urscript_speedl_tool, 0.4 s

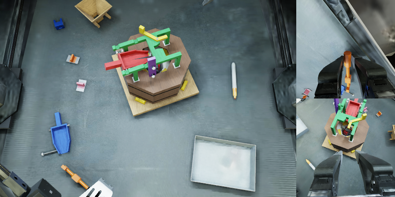R 118 476 411, -53 70 -49, -68 -1 73, 25. L -138 699 -21, 8 97 24, -61 24 -76, 14. Camera 722, 0 94 33, 100 0 0

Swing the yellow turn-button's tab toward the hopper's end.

speedl(in_tool([0.000, 0.000, 0.000, 0.00, 0.00, 0.00]), a=5) # right
rq_move(150) # right
speedl(in_tool([-0.002, 0.001, 0.007, 0.00, 0.00, 0.00]), a=5) # left
rq_move(255) # left
